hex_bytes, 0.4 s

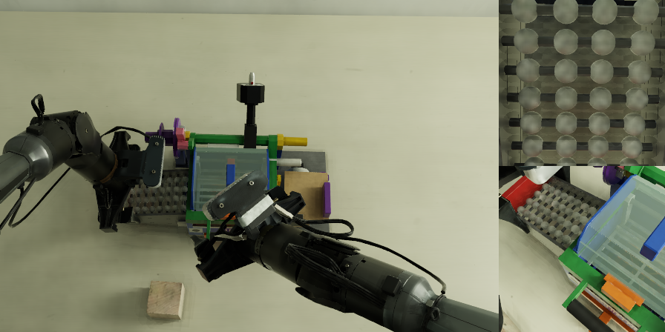R -5 679 226, -48 73 48, 76 8 64, 98. L -161 807 310, 26 97 -1, -2 -1 -100, 80. Camera 849, 3 91 42, 100 -4 0

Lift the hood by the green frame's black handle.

7E68048077E67DC7AE0137F98007B48008008000D5
